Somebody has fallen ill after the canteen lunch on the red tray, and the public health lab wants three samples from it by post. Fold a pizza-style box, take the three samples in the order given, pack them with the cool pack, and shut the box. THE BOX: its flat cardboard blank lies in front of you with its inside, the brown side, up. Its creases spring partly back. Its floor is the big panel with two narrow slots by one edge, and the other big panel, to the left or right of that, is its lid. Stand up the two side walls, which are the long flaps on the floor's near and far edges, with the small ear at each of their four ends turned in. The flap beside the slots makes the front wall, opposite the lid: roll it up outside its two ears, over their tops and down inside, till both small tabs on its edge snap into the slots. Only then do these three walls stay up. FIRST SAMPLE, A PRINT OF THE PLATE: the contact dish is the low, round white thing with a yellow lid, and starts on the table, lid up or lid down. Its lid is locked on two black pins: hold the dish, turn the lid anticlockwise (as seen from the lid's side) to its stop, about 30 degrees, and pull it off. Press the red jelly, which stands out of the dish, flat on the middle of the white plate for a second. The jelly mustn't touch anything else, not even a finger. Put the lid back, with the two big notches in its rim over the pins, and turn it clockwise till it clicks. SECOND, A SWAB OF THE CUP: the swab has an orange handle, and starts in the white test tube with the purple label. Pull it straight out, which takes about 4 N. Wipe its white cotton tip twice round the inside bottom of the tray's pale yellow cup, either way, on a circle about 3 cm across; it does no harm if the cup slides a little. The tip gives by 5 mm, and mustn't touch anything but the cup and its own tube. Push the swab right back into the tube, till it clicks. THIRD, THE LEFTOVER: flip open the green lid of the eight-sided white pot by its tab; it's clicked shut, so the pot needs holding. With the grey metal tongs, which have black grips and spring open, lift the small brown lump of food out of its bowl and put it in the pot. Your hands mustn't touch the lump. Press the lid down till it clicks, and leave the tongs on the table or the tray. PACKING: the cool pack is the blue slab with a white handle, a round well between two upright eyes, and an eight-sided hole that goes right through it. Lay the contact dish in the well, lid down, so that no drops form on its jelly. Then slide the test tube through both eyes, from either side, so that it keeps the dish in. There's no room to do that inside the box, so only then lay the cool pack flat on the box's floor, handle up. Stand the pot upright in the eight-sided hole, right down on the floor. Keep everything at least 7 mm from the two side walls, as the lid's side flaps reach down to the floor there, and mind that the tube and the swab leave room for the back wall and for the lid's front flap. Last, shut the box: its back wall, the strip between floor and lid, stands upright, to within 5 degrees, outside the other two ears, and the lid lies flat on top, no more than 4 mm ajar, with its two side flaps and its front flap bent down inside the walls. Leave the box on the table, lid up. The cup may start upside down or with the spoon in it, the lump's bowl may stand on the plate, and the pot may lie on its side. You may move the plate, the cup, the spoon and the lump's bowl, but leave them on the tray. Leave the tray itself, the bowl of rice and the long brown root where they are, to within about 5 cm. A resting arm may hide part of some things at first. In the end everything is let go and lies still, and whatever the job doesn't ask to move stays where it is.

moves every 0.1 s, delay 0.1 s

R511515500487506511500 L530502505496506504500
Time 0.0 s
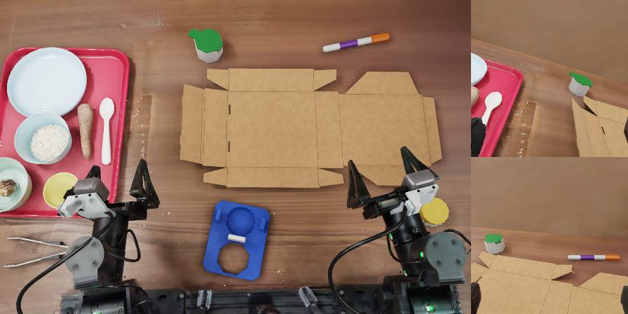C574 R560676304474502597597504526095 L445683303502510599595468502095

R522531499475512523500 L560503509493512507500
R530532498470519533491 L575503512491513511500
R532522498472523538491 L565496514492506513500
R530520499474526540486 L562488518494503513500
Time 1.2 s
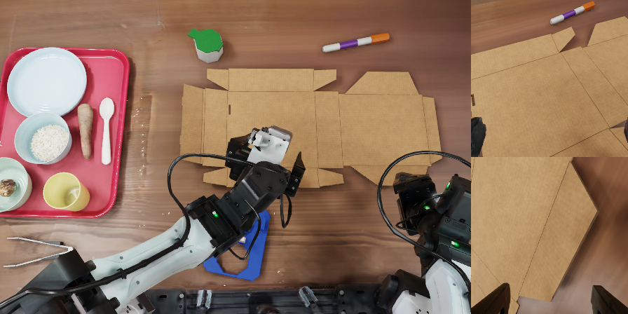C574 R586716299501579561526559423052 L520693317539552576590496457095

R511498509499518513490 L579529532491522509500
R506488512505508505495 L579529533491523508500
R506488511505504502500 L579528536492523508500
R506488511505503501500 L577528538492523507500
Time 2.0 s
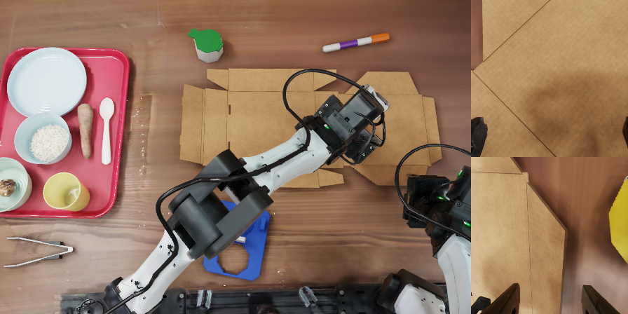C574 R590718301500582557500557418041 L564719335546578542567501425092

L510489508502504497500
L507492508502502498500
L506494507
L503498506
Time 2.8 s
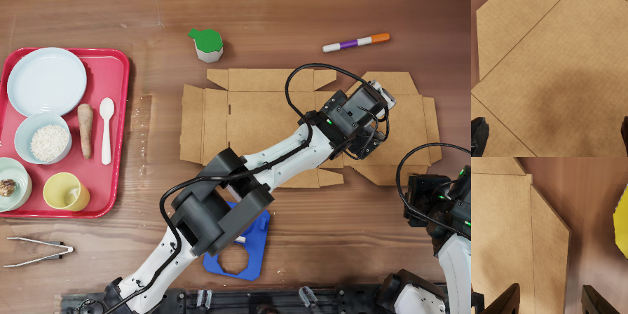C574 R590717302500582557499557418041 L567716337550576541564501423091

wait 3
R500505502 L500509500
R500511503 L500517500
R500514505 L500525500
R497518502 L498530498
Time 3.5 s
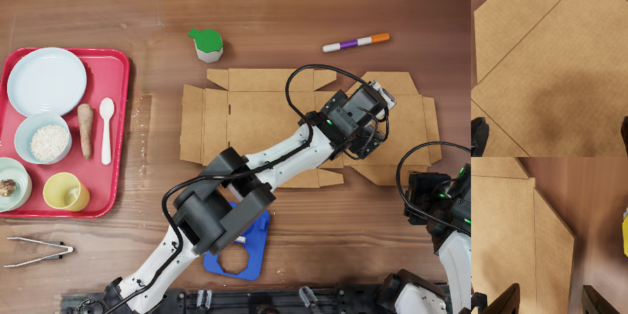C574 R591718303501581558500558419041 L568718338550576542564501423091

R495519502 L494529495
R494520502 L490527492
R493516502497500501500 L489525491497500502500
R494512502 L489523491498500502500
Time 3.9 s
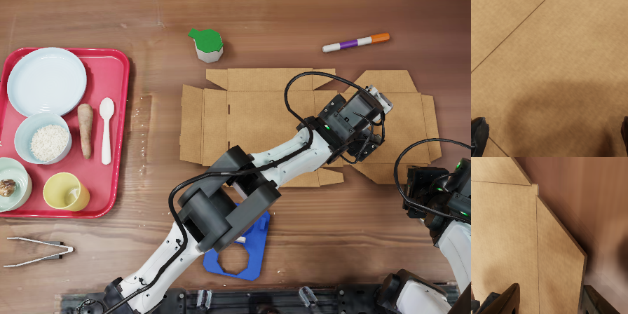C574 R592721307500581559499559419041 L568723338551575543564501423091

R497508504 L488523491
R498505507 L487524490498500502500
R500502506 L489519491498500502500
R501499505 L490516492497500503500
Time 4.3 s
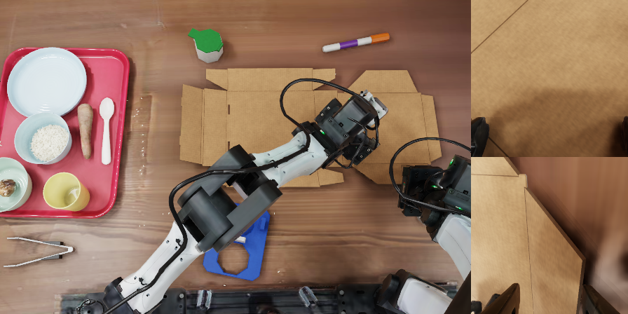C574 R590724308498582557499557418041 L567726337552573543563500423091

R501502501 L490516491497500504500
R501504498 L490516491497500504500
R500506494500500498488 L490516491497500504500
R499508491499500498488 L490516491497500504500
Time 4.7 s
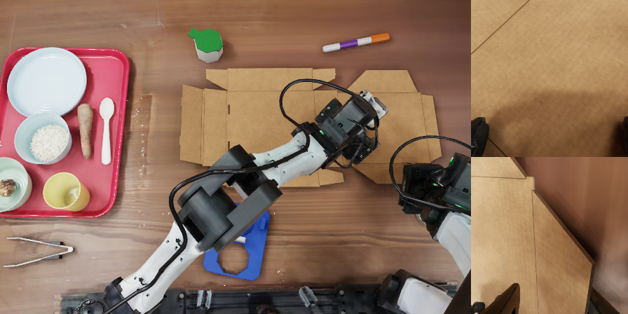C574 R591724309499582558499558418038 L567726337552573543563500423091

R498509490499500498483 L490516491497500504500
R498508489499500499489 L490516491497500504500
R498503493499500499487 L490516491497500504500
R499498496499500498491 L490516491497500504500
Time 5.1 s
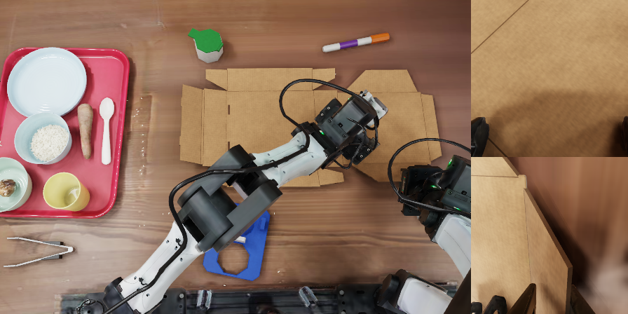C574 R590724308499582558498558418017 L567726337552573543563500423091

R499494499499500498493 L490516491497500504500
R499491502 L490515491497500504500
R500492502499501498491 L491515493497500504500
R501492502499501498494 L492515493497500504500
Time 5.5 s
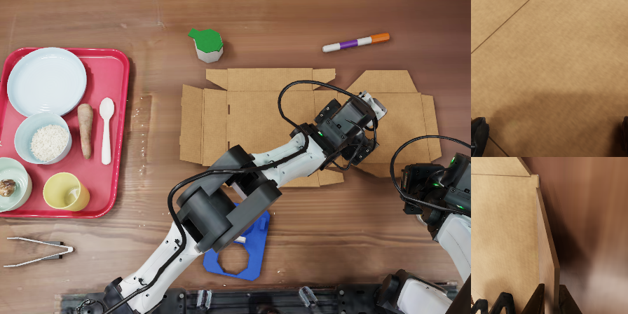C574 R590721309498581558499558419005 L567726337553573543563500423090

R501497500491502498500 L492514494497500504500
R501496502484501498500 L492514494497499504500
R501496506481501498500 L492514495497499504500
R502497508480501497499 L492514496497499503500
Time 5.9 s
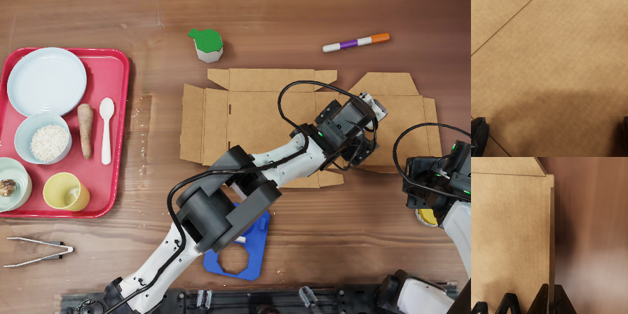C574 R590720310498588547498547412002 L567726336554573542562500422090

R502497508480501497499 L492514496497498503500
R502498509481501497499 L492514496497498503500
R502497510481500497499 L492514496497498503500
R502497510481500497499 L492514496497498503500
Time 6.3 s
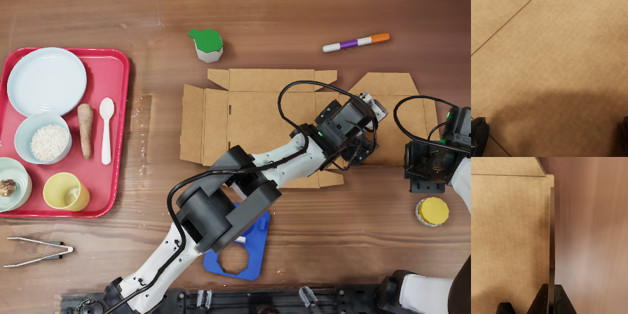C574 R591719312498597524499524403002 L567726336554573542562500421090

R501498511481500497499 L492514496497498503500
R501498510481500497499 L492514496497498503500
R501499510481500497499 L492514496497498503500
R501499510481499497499 L492514496497498503500
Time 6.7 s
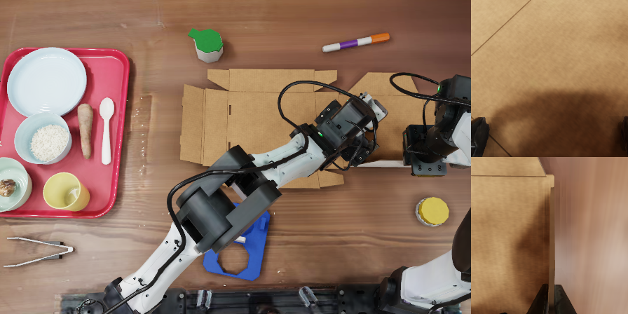C574 R591719314497600498499498400002 L567726336554573542562500421090

R501500510481499497499 L492514496497498503500
R501500511481499497499 L492514496497498503500
R501500508488499497499 L492515496497498503500
R501500506496499497499 L492514496497498503500
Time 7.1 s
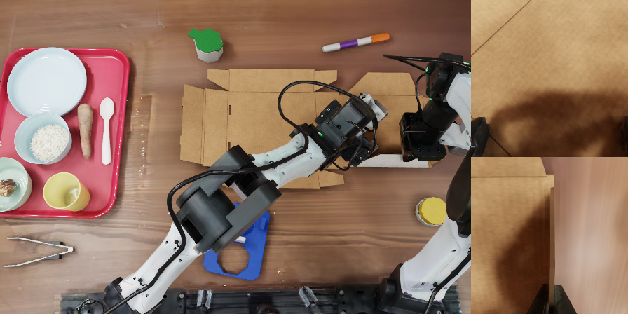C574 R591719316497597474499474403002 L567726336554573542562500421090

R500498502506499497499 L492514496497498503500
R500498500513499497499 L492514496497498503500
R500488499511499497521 L492514496497498503500
R499478502506499498521 L493514496497498503500
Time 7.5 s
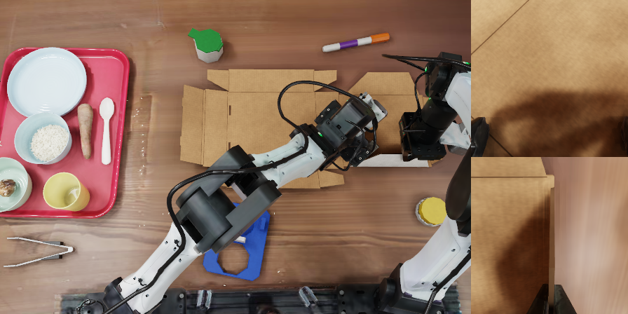C574 R591719316498598479499479402009 L567726336554573542562500421090

R499473515504499498527 L493514496497498503500
R500470529505499498514 L493514496497498503500
R501475531506500498506 L493514496497498503500
R500490533503500499508 L493514496497498503500
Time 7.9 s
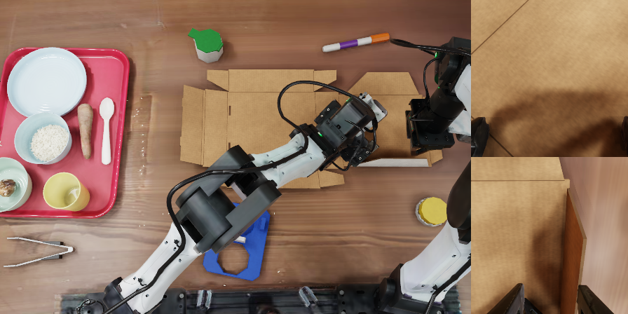C574 R592710323500599485499485401035 L567726336554573542562500421090

R498503534500500500508 L493514496497498503500
R497508538 L493514496497498503500
R496508539500499500509 L493514496497498503500
R496506541501499500509 L493514496497498503500
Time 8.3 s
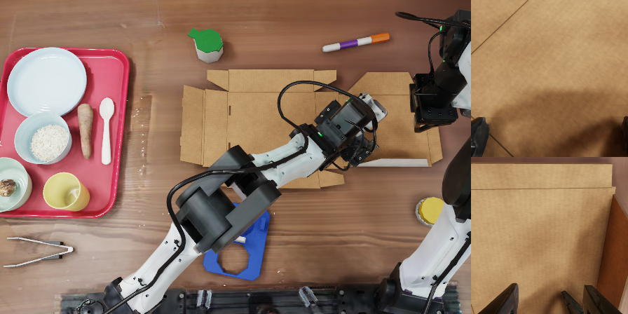C574 R594708335500599488498488401045 L567726336554573542562500421090

R497506541501499500500 L493514496497498503500
R497507541501499500508 L493514496497498503500
R496508540501499499508 L493514496497498503500
R495509537 L493514496497498503500
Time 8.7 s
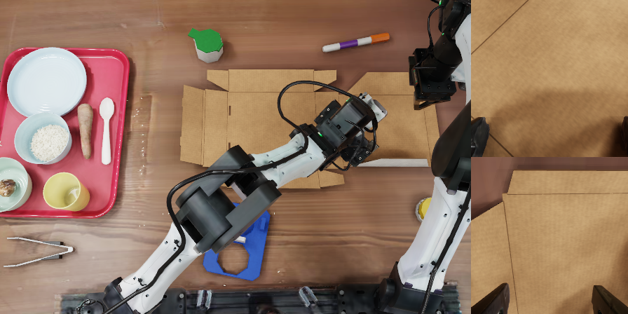C574 R595708350500600490499490400057 L567726336554573542562500421090

R494508527501500499500 L493514496497498503500
R494513521502500499509 L493514496497498503500
R494515515501500500509 L493514496497498503500
R494517513501499500500 L493514496497498503500
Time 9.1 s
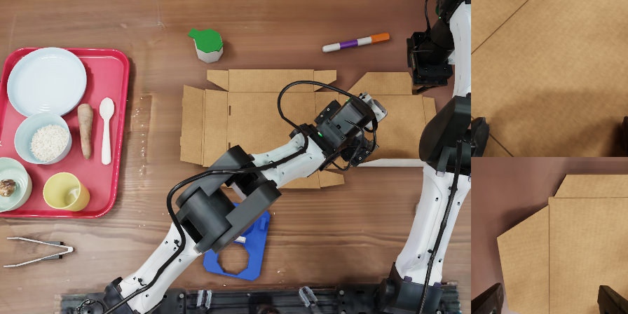C574 R596710360500600495498495400067 L567726336554573542562500421090

R493518510 L493514496497498503500
R493516508500499500500 L493514496497498503500
R493514509 L493514496497498503500
R492513507 L493514496497498503500
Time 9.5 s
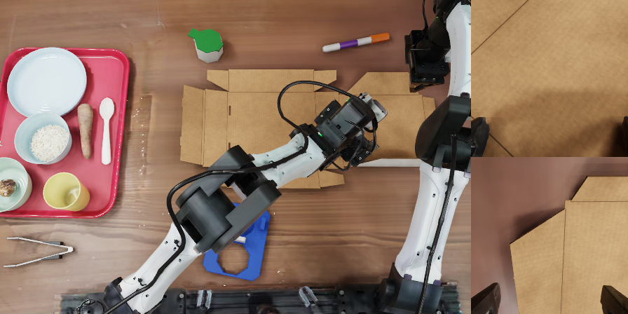C574 R596712362500600495498495400067 L567726336554573542562500421090

R493515507500499499500 L493514496497498503500
R492516506 L493514496497498503500
R492514503 L493514496497498503500
R492513501498499500508 L493514496497498503500
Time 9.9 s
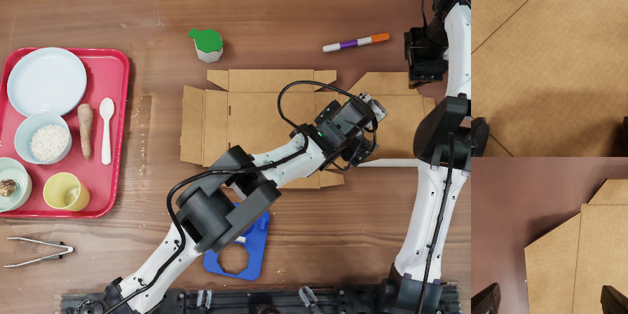C574 R597714365500600498498498400067 L567726336554573542562500421090

R492511501498499500508 L493514496497498503500
R492509499 L493514496497498503500
R492509499 L493514496497498503500
R492509500 L493514496497498503500
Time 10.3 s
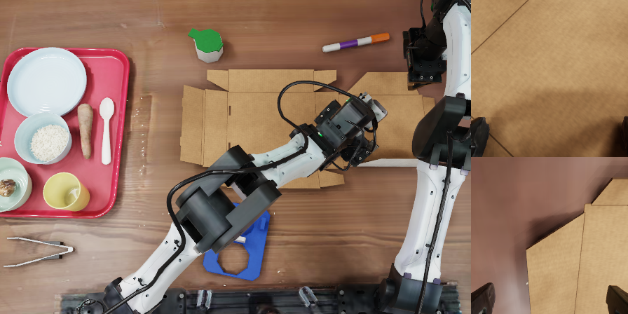C574 R596715365500600498498498400075 L567726336554573542562500421090

R493508498 L493514496497498503500
R496508498 L493514496497498503500
R499506498 L493514496497498503500
R501503498 L493514496497498503500
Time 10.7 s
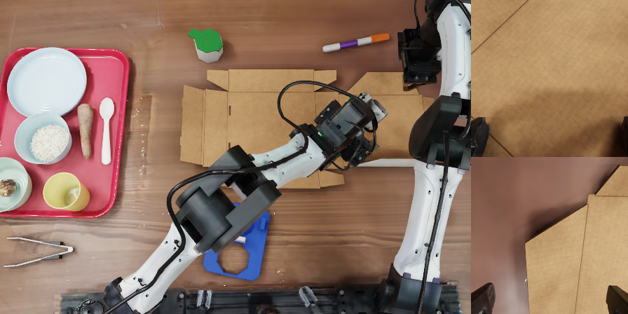C574 R594717365500600496499496400075 L567726336554573542562500421090

L493514496497498503500
L493514496497498503500
L493514496497498503500
L493514496497498503500
L493514496497498503500
R501508499 L493514496497498503500
R501517499498500499500 L493514496497498503500
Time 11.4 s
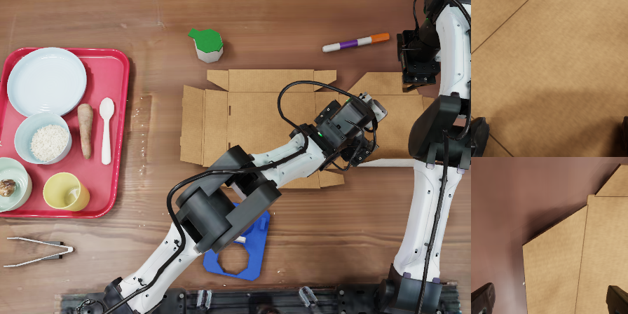C574 R594718365500600496499496400075 L567726336554573542562500421090

R501519498497500500500 L493514496497498503500
R502517502 L493514496497498503500
R502516497 L493514496497498503500
R501511491 L493514496497498503500
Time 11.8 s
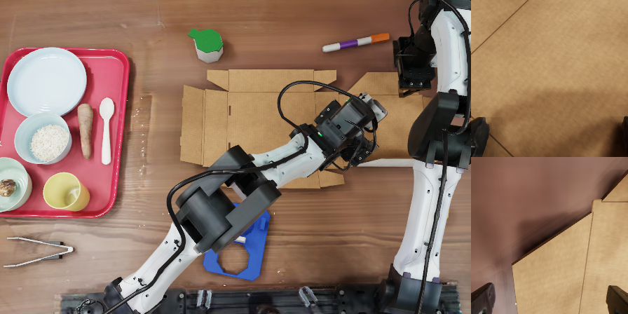C574 R594725365499600493499493400075 L567726336554573542562500421090

R501500486 L493514496497498503500
R501495484 L493514496497498503500
R502494484 L493514496497498503500
R502492486 L493514496497498503500
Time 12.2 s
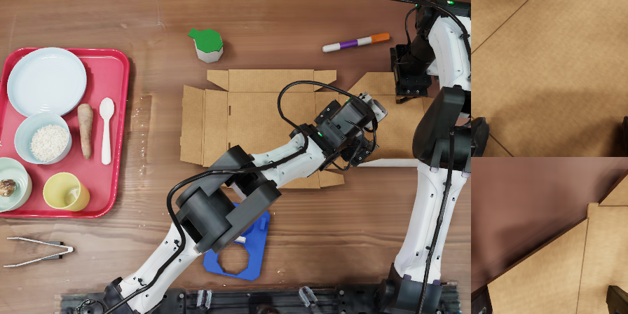C574 R594727361499600494499494400075 L567726336554573542562500421090

R502490489 L493514496497498503500
R502489489501499499500 L493514496497498503500
R502486488502499499500 L493514496497498503500
R501484488502499500500 L493514496497498503500
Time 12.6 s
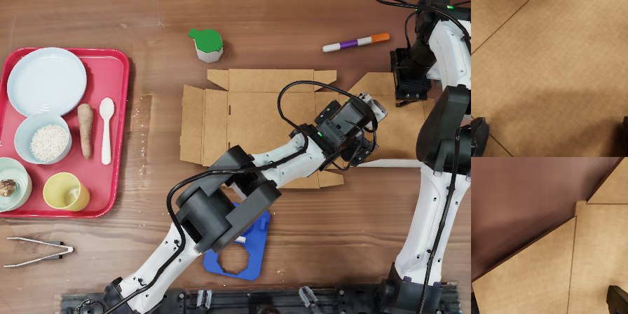C574 R594727360500600496499496400075 L567726336553573542562500421090

R501481486504499500500 L493514497497498503500
R501480487507499500500 L493514497497498503500
R501479484508499500500 L494514497497498503500
R502480482508499501500 L494514497497498503500
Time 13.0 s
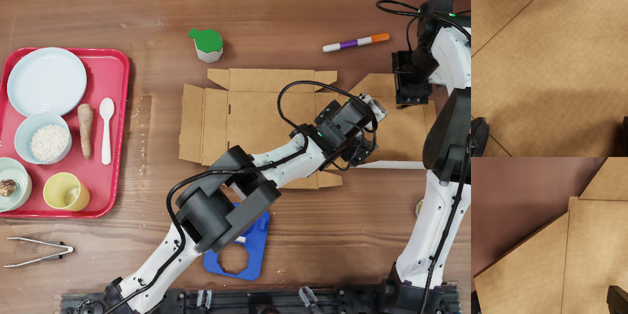C574 R593724358501600503499503400076 L567726336553573542562500421090

R502483480508499501500 L494514497497498503500
R502486479508499502500 L494514497497498503500
R503490479507498501500 L494514497497498503500
R503492480507498501500 L494514497497498503500
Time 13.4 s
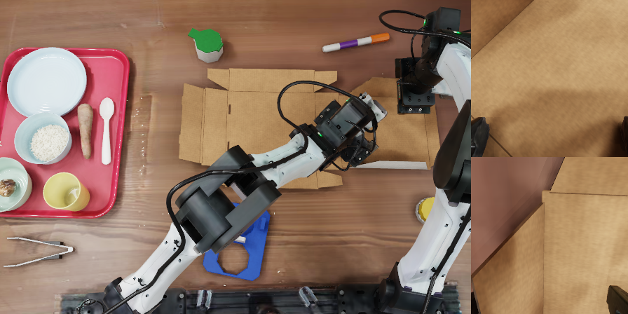C574 R593722353501599512499512401076 L567726336553573542562500421090

R503492483505498501500 L494514497497498503500
R503490484503499501500 L494514497497498503500
R504489488503499501500 L494514497497498503500
R504489490503499500500 L494514497497498503500
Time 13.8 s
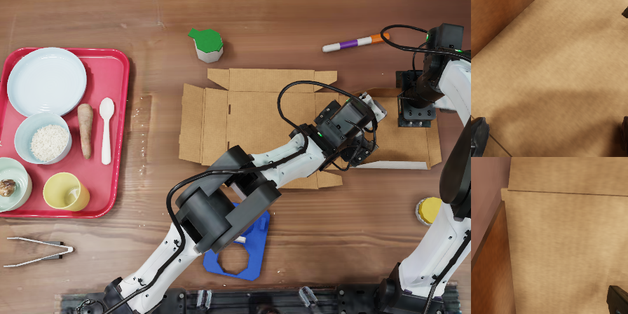C574 R593723347501599515499515401076 L567726336553573542562500421090

R504488494503499500500 L494513497497498503500
R505488496 L494514497497498503500
R505482503 L494514497497498503500
R505477508 L494513497497498503500
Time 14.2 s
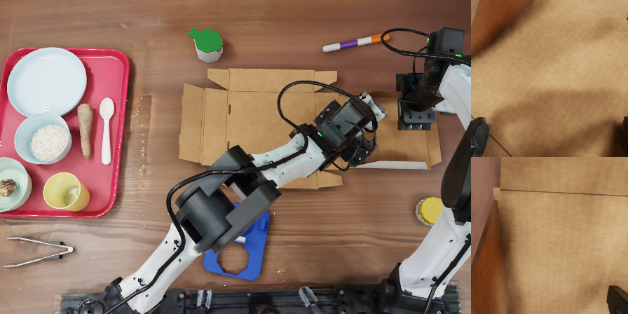C574 R593723346501599516499516401076 L567726336553573542562500421090

R505466511 L494514497497498503500
R505458515504499500500 L494513497498498503500
R511464515504491500500 L494514497497498503500
R517472513503484501500 L494514497497498503500
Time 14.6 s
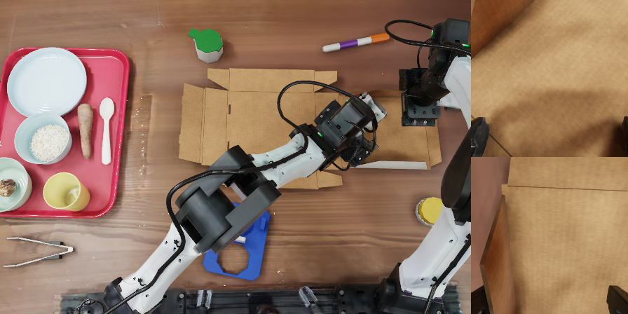C574 R593717346500599512499512401076 L567726336553573542562500421090

R521480510502477502500 L494514497498498503500
R523488508501474502500 L494514497497498503500
R520492507500472503500 L494514497497498503500
R518492506501471504500 L494514497497498503500
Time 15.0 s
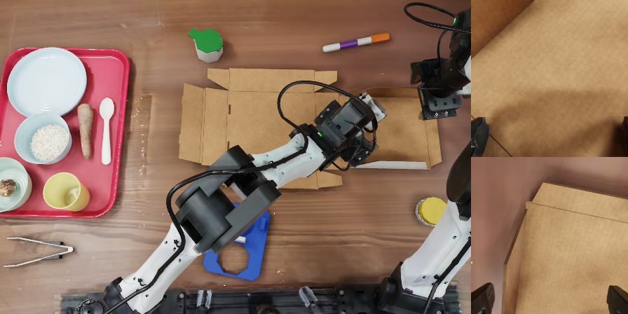C574 R599712347497600509517510402076 L567726336553573542562500421090

R518492506503470505500 L494514497497498503500
R517492504503470506500 L494514497497498503500
R516494502504470506490 L494514497498498503500
R514495501505470507490 L494514497497498503500
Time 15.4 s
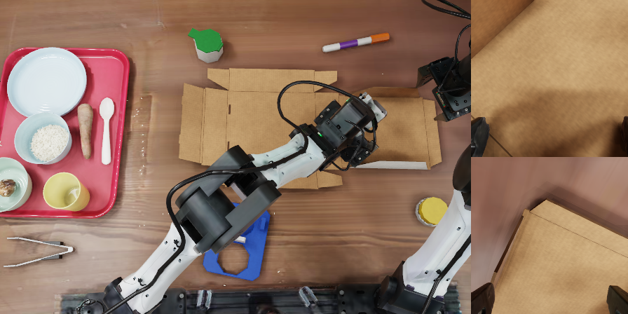C574 R604711346490599504541508409073 L567726336553573542562500421090

R513497498505470507489 L494514497497498503500
R512498496506470508493 L494514497497498503500
R511499494507471508490 L494514497498498503500
R510499493508471509493 L494514497497498503500
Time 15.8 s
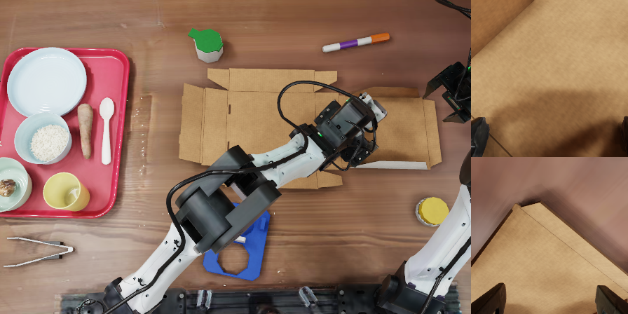C574 R607712342482598499563511423058 L567726336553573542562500421090

R509500492509471509491 L494514497497498503500
R508501491509472510493 L494514497497498503500
R508503490510472510490 L494514497498498503500
R507505488510472511493 L494514497498498503500
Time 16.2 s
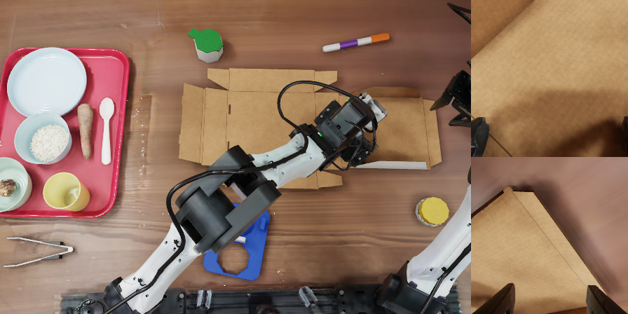C574 R611713338474597498580520443046 L567726336553573542562500421090

R506506486510472511491 L494514497497498503500
R505507485510473512493 L494514497497498503500
R504507486511475512493 L494514497497498503500
R504505488511478511500 L494514497497498503500
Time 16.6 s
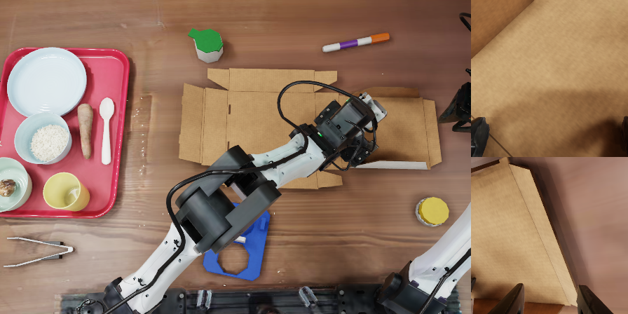C574 R614715333467594497589531466034 L567726336553573542562500421090

R502504490510481510500 L494513497498498503500
R500502494508486507500 L494514497498498503500
R500502495508488507500 L494514497497498503500
R500502494508489507500 L494514497497498503500
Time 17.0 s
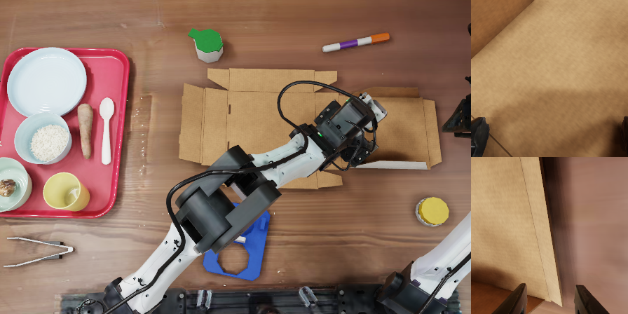C574 R615716330461592497591538483031 L567726336553573542562500421090

R502503493508490508500 L494514497497498503500
R502503492508490508500 L494514497497498503500
R501502494507491507500 L494514497498498503500
R499501497505494506500 L494514497497498503500
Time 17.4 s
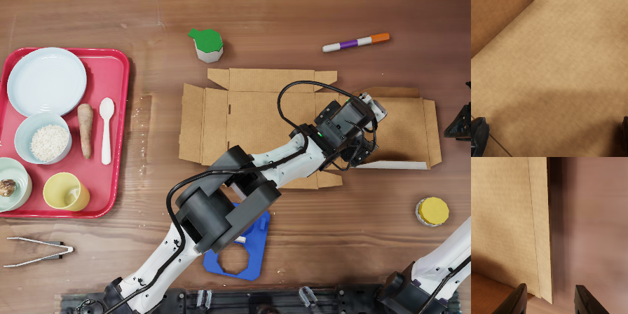C574 R616717328458591498591542494031 L567726336553573542562500421090

R498500499504496505500 L494514497497498503500
R498500500503498504500 L494514497498498503500
R499499501503499504500 L494514497497498503500
R499499501503500504500 L494514497497498503500
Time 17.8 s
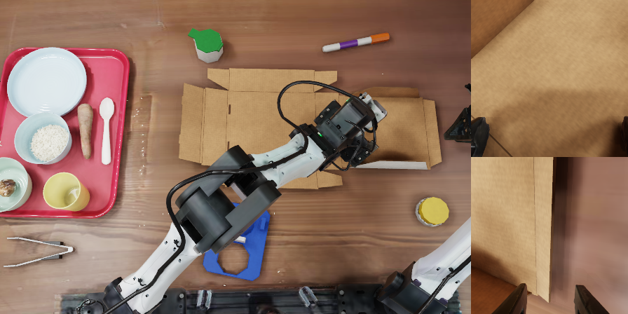C574 R616718327456590498590544499031 L567726336553573542562500421090

R499499501502500503500 L494514497498498503500
L494514497497498503500
L494514497497498503500
L494514497498498503500
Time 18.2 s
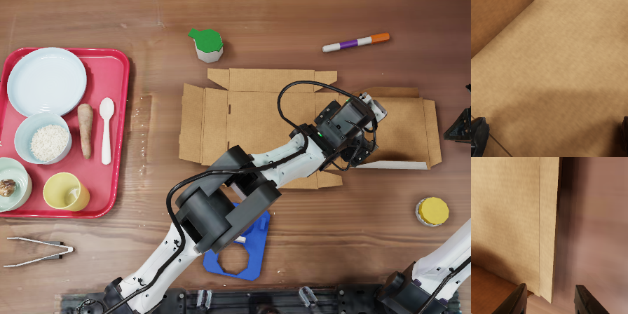C574 R616718327454589499589546500031 L567726336553573542562500421090

L494514497497498503500
L494514497497498503500
L494514497497498503500
R497507499500501500500 L494514497497498503500
R492515497 L494514497497498503500
R487522495500502500500 L494514497497498503500
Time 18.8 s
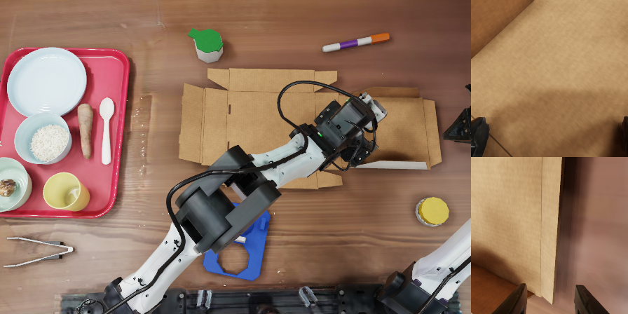C574 R615719327453588499588547500031 L567726336553573542562500421090

R484522494499503500500 L494514497498498503500
R487510497 L494514497498498503500
R492499500 L494514497497498503500
R489498500 L494514497497498503500
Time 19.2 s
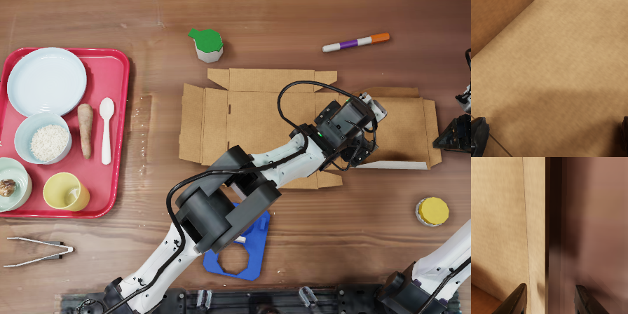C574 R613725325452588501588548498031 L567726336553573542562500421090

R486498500 L494514497497498503500
R483498500 L494514497497498503500
R481498500 L494514497497498503500
R485498500 L494514497497498503500
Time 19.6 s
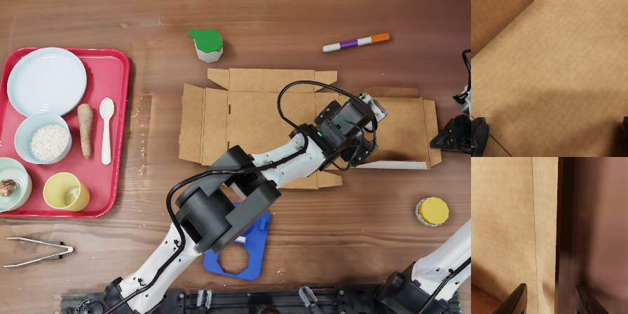C574 R611725325452588501588548497031 L567726336553573542562500421090

R489498500 L494514497497498503500
R496501500 L494514497497498503500
R500503500 L494514497497498503500
R502503500500499498482 L494513497498498503500
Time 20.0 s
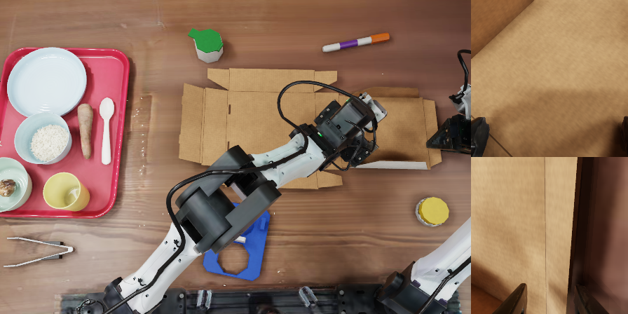C574 R609725325452588501587548497031 L567726336553573542562500421090

R503503500500499498482 L494513497498498503500
R501502501500499498486 L494514497497498503500
R497499502500499500494 L494514497497498503500
R496498502 L494513497498498503500
